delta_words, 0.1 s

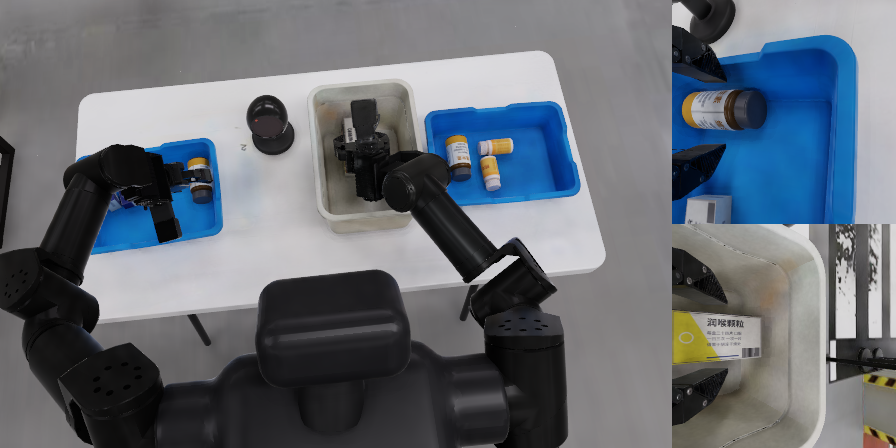R 31 1188 648, -7 72 69, 100 0 10, 69. L -346 1237 569, 16 92 37, -95 24 -17, 65. Camera 1296, -2 94 35, 100 2 0

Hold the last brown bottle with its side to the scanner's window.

R right 1 up 67 near 2 tipaway 1 open 1 L left 1 down 12 away 2 tipaway 0 close 1
